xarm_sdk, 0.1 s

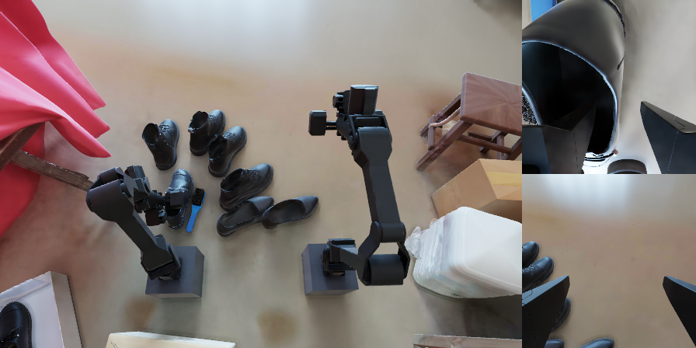R 355 -251 439, 77 0 -64, 0 -100 0, 86. L 249 327 66, 21 -10 -97, -7 99 -12, 40. Camera -154 -18 1085, 46 -2 -89, -2 -100 1
right.set_servo_cartesian([355.1, -251.2, 438.5, -179.9, -50.0, -0.2])
right.set_gripper_position(848)
left.set_servo_cartesian([249.3, 326.5, 66.1, -172.9, 11.8, -174.6])
left.set_gripper_position(400)

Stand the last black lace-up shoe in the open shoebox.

right.set_servo_cartesian([355.1, -251.1, 438.6, -179.9, -50.0, -0.2])
right.set_gripper_position(850)
left.set_servo_cartesian([250.2, 325.6, 61.3, -172.6, 11.6, -174.4])
left.set_gripper_position(397)
